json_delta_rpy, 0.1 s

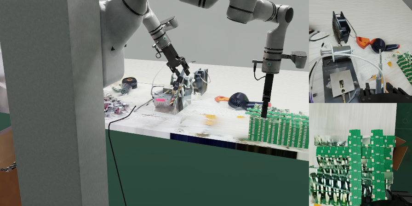R 219 -543 102, 0 5 -100, -100 -9 0, 43. L 376 -194 175, 31 -44 -84, -39 -87 31, 47. Camera -978 -641 487, 88 37 -30, 39 -92 0

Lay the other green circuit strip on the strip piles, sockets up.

{"right": {"position": {"x": -0.1, "y": -0.5, "z": 1.3}}, "left": {"position": {"x": 0.8, "y": 0.8, "z": 1.0}, "grip": 0.75}}
